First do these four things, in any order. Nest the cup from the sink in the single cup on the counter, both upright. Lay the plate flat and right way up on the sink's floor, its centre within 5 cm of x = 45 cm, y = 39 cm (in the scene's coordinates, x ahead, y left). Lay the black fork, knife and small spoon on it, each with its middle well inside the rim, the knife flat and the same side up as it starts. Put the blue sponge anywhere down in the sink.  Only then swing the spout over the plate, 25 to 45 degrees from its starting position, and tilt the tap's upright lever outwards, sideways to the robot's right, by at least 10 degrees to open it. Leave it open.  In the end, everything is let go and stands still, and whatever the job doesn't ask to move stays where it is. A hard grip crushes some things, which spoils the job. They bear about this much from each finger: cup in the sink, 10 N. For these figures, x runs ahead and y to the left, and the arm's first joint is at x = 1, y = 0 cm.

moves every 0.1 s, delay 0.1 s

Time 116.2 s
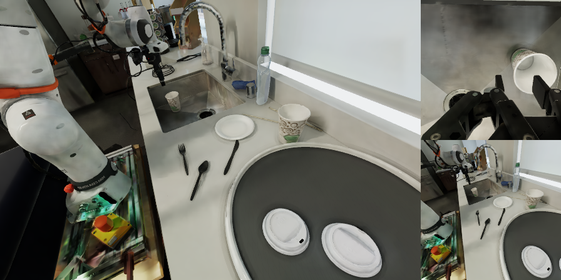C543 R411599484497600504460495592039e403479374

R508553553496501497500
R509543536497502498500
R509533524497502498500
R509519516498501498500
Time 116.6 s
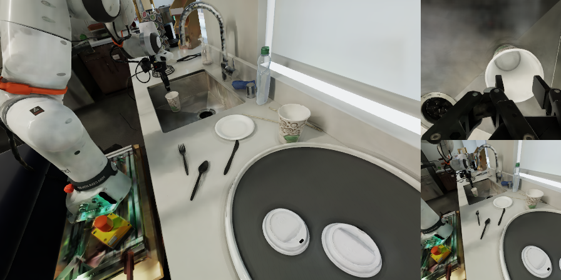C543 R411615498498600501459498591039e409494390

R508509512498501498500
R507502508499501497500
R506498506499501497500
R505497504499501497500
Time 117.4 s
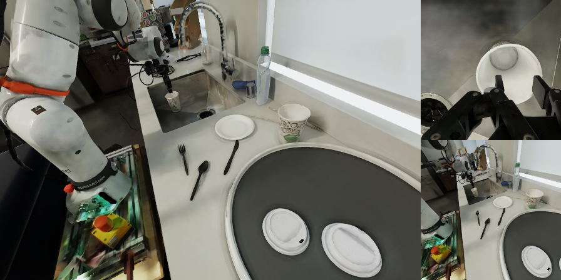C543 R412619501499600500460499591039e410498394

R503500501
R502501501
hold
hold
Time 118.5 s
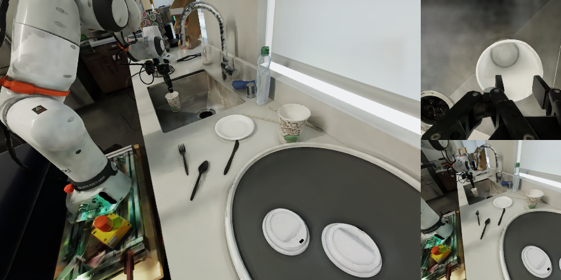C543 R413619501500600499460501592039e410499395

R500510494
R499511495
R499511497
R499511498
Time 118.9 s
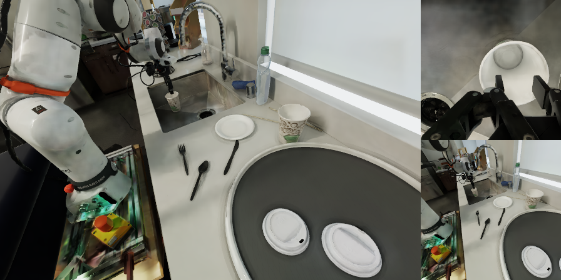C543 R413621500500600498460502592039e410500395

R499510499
R499511500
R499511500
R499509500
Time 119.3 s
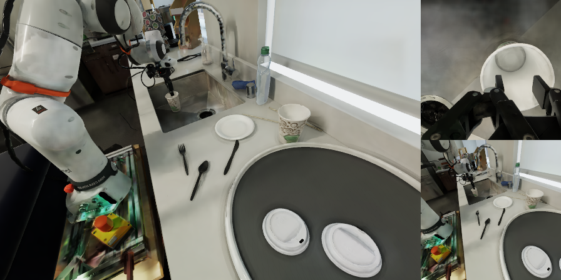C543 R413624500500600497460503592039e410501396

R498510501
R499510501
R499509501
R499509501503500500511
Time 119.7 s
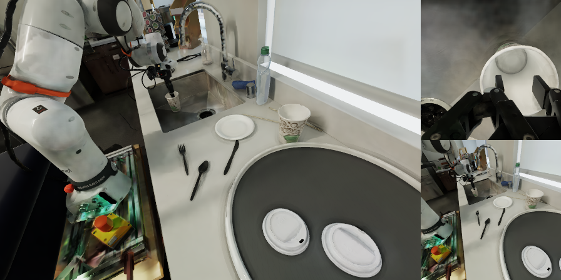C543 R413626499500600497460503592039e410502397

R499508501503500500511
R499508501503500500509
R499508500
R499508500
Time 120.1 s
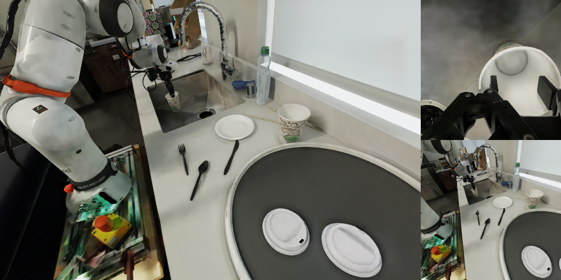C543 R413629500500600498460502592050e411503397

R498508500
R498508500
R498507500
R499507501
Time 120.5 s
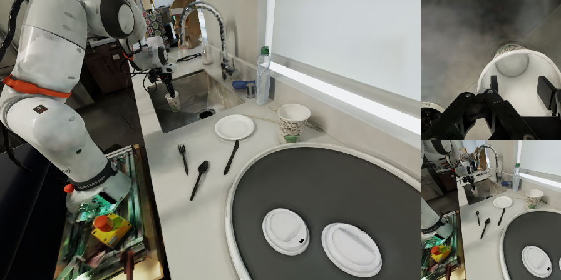C543 R413630500500600498460502592050e411504398

R499507500
R499508500
R499509500
R499510500
R499511500
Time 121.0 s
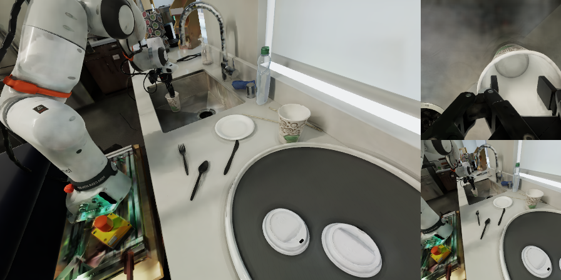C543 R413631500500600498460502592050e411505398

R499512500
R499513500
R500500500500500500500
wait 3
R499493500
R498485499
R495469499
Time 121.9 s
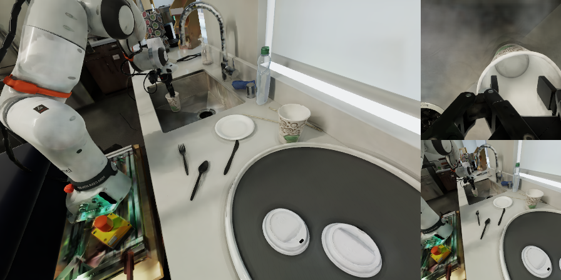C543 R413631500501600498460502592049e410504398

R492454498
R492433492
R492419486500502501500
R506415469500504502500
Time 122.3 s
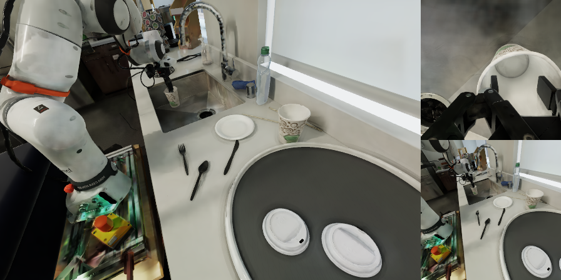C543 R413621502502600498461502592049e409500395

R519417453500506502500
R533425437499507502500
R541433428499507502500
R543440423500508502500
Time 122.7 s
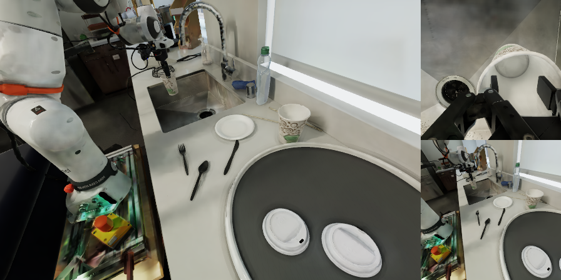C543 R420597494502600498468502595049e405487384

R543445422500508502500
R544452420500508501500
R546458419500508501500
R549467418500509501500
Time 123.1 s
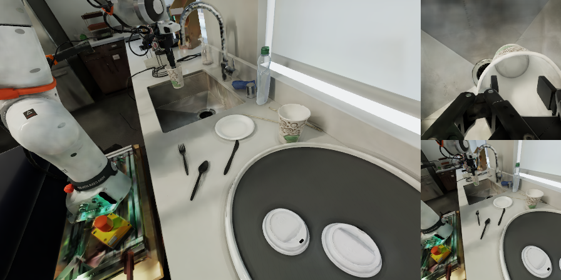C543 R436580476501600498478502597049e402475368

R552473418500509501500
R553480419501509501500
R554484421501508501500
R553487422501508501500
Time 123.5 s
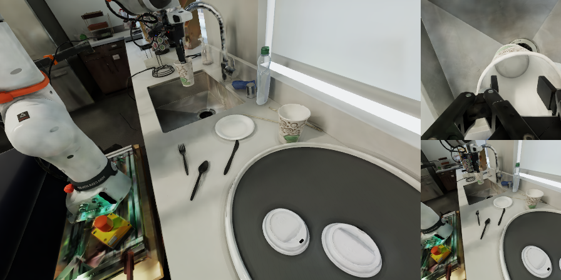C543 R455570455501600497488503599049e397470357

R553488424501508502500
R553488425501508502500
R553487427502508502500
R553487428502508502500
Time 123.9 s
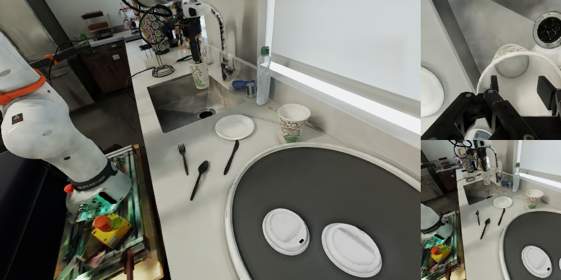C543 R475566434501600496499504600049e396468350

R552487430502508502500
R553486432502508502500
R555485434502508501500
R557485436502508501500
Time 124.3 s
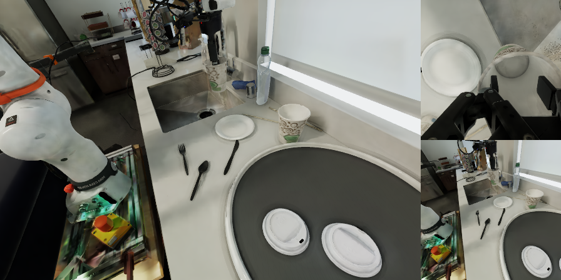C543 R493562412501600496509504600049e397467346

R559486437502508502500
R561487438502508502500
R564489439502508502500
R566490440502508502500
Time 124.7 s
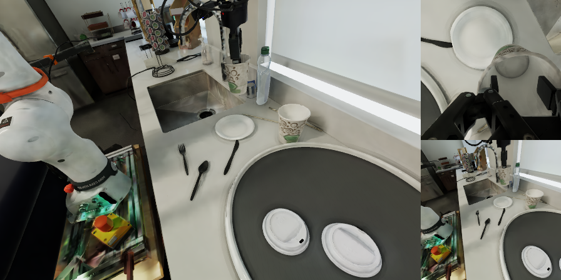C543 R511556391501600497520503598049e402468344

R567490441502508502500
R566493445502507502500
R565496448503506502500
R558503457503504502500
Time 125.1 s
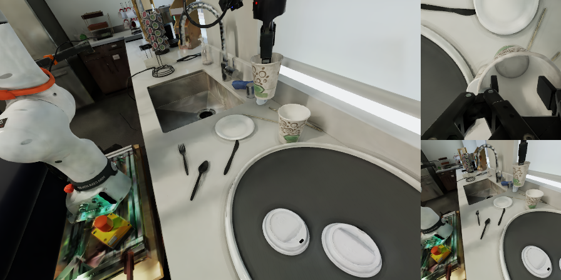C543 R529552371501600496529504595049e412472343

R552509465503502502500
R540512476503500502500
R531512485503498502500
R520508493503498501500
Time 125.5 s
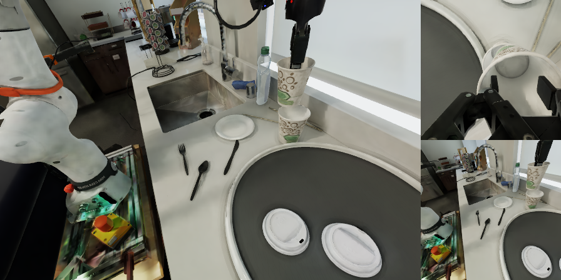C543 R543554359500600496533504594049e423477344

R512504498503498501500
R506501500503498501500
R503500500503498501500
R502500500503498501500
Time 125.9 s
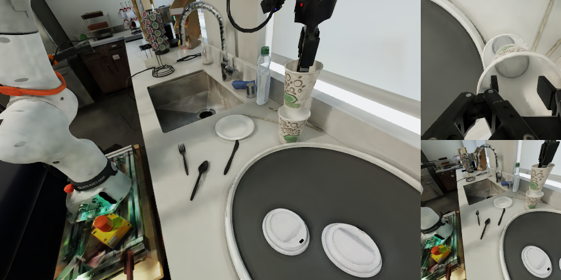C543 R546555358499600495533504594049e427479344

R502501500503498501500
R502502499503499501500
R502502499
R501502500
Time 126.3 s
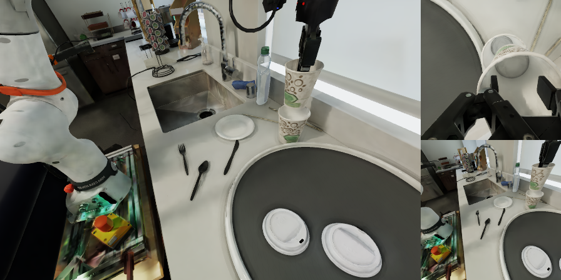C543 R546555358499600498532503595049e427480344

hold
R500500503
R499499502
hold
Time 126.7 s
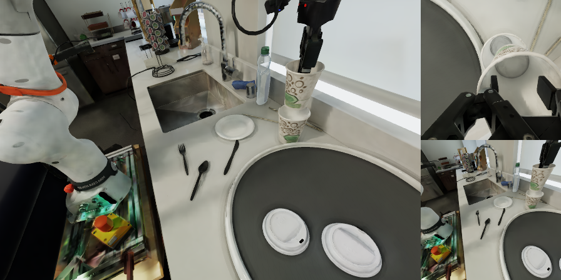C543 R547555358498600499532502595049e428480343

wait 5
R498506497497500501500
R497513495494500502500
R498525494494500502500
R499536494493500502500
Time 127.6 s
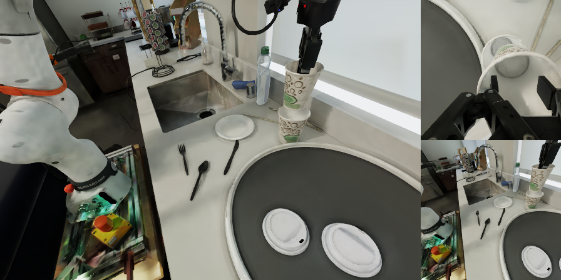C543 R546556358497600498531503595049e429481343

R500545496495501501500
R502549497496501499500
R502545498496500498500
R501540498496500498500
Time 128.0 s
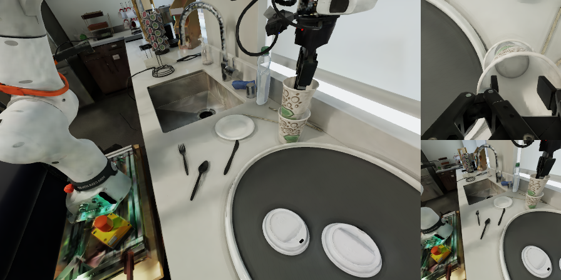C543 R546568357494600496531506595049e431483344

R500530498497500497500
R500524498497500497500
R500517498497500497500
R500513498497501497500
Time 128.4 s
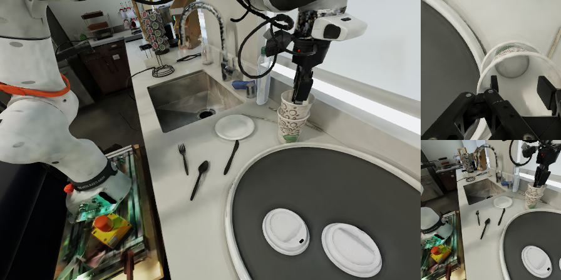C543 R546577357494600495531507595049e433484345

R500510498497501497500
R501509498497500497500
R501507498497500497486
R501506498497500498486
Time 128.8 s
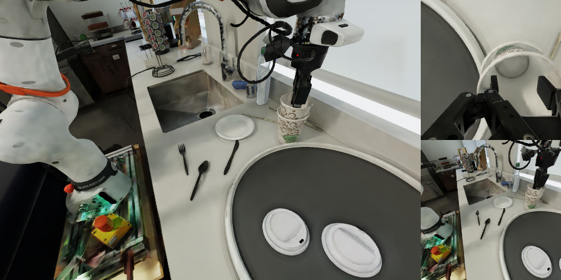C543 R546579357494600495531507595049e433484345

R501505498497500498488
R501505498497500498500
R501504498497500498500
R500500500500500500500
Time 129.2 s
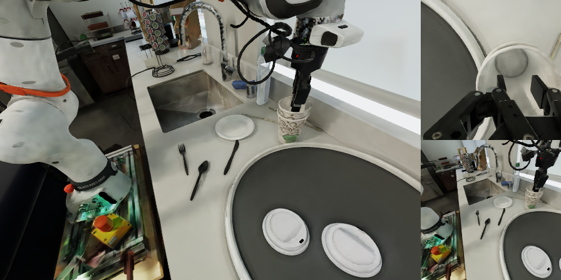C543 R546580357494600495531507595035e433484345

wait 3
R500492500
R500485500
R499469500
R496454499
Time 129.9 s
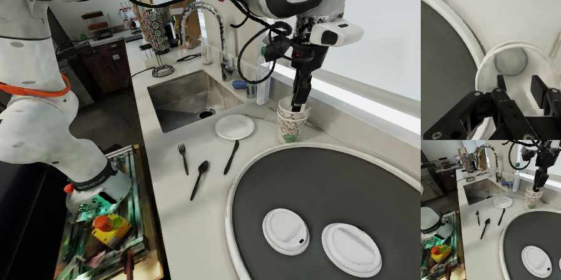C543 R546579357494600495531507595035e433484345

R473452501508492501500
R450456502516485501500
R424473504525477501500
R405487503531473501500
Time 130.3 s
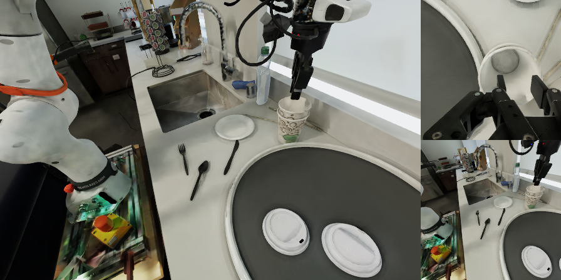C543 R542567358494600502524499597035e427480343

R407515503535469500491
R418537503537467499491
R443560503535469498493
R466574502532472497500
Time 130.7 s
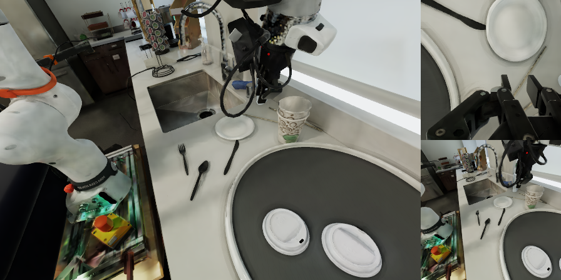C543 R518570360485593533495466594026e414472337

R485572502527477497500
R497565502523480497500
R503548502517485498500
R505532503514488498500
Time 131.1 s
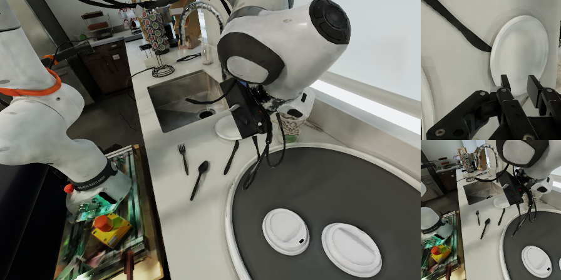C543 R510591359475582552474443578027e422476334

R507513504509493498500
R507501504506496498500
R506494503504498499500
R505492503504499499500
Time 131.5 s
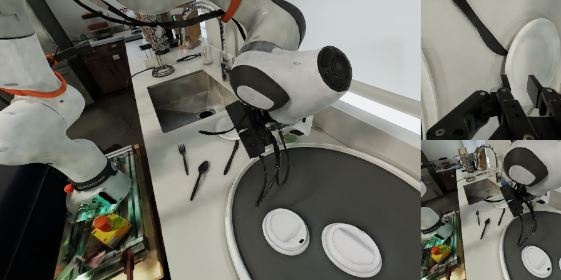C543 R510598360472578556469438572027e429480334

R504493502503499499500
R503496501
R502499500
hold
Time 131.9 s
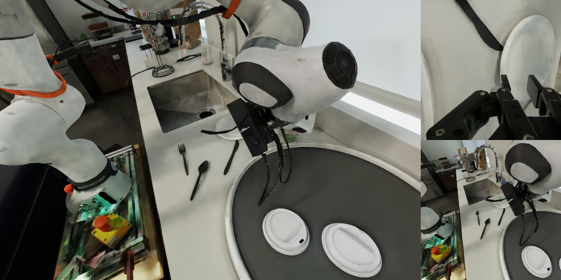C543 R511596360472577557467436570027e429480333

hold
hold
hold
hold
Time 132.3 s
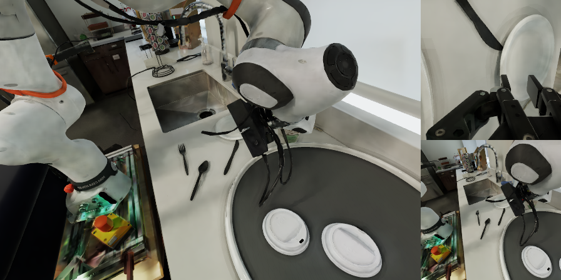C543 R511596360472577558467436569027e429480333

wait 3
R498506502
R497512504
R496520506
R496527506
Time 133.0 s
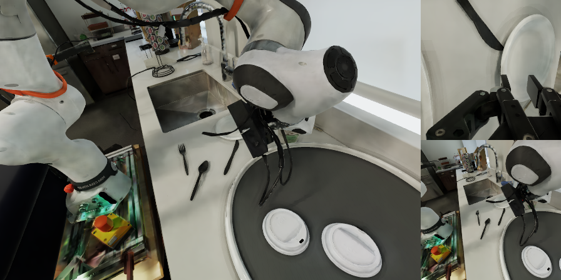C543 R511597361472576558468435569027e430481333

R497527504
R497524502
R497519502
R497515503
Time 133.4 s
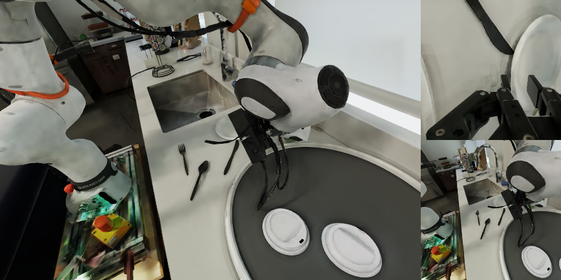C543 R511603362471576558468435568027e433483333

R496510506
R495507508
R493505509
R492505510
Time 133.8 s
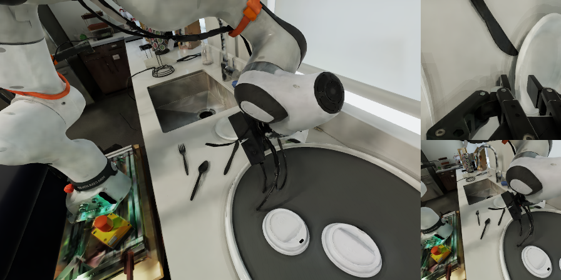C543 R510606364471575559468434568027e434484334

R491505510
R490505510
R490505507
R491505504498501499500
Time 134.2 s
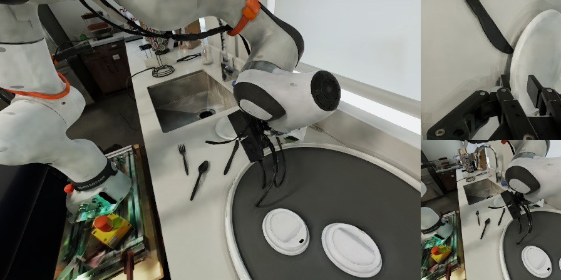C543 R510606366471575559467434568027e434484334

R491505502497501499474
R492505501497501499474
R492505501497501499476
R493503501497501498485
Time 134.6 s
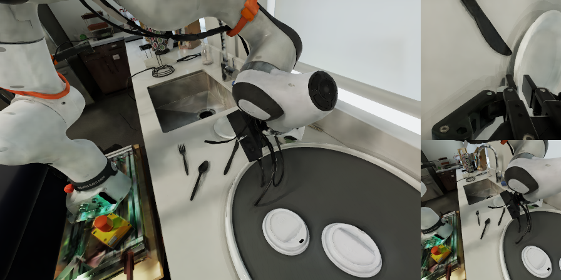C543 R509607367470575559468434568012e433484334

R495501500498501498493
R495501499498501499493
R496502499499501499493
R497503499
